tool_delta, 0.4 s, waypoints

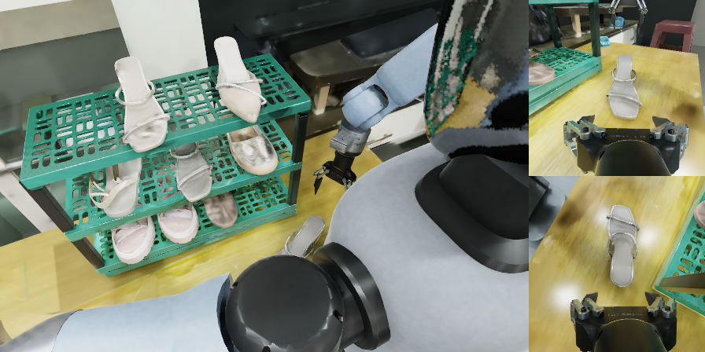R 185 735 547, -16 97 -20, -78 0 63, 83. L -39 809 298, 55 49 67, 78 0 -63, 99. Camera 887, 0 75 66, 100 0 0

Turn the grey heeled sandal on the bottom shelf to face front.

R491498492499501501501 L500500500500500500501
